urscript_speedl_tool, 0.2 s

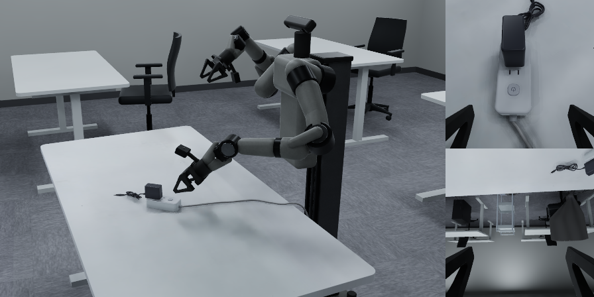R -65 448 2054, -71 65 -28, 35 -2 -94, 89. L -142 736 1652, -70 67 23, 30 0 95, 89. Camera 826, 0 34 94, 100 0 0

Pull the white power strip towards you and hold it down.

speedl(in_tool([0.000, 0.000, 0.000, 0.00, 0.00, 0.00]), a=5) # right
rq_move(2) # right
speedl(in_tool([-0.004, -0.003, 0.024, 0.00, 0.00, 0.00]), a=5) # left
rq_move(2) # left
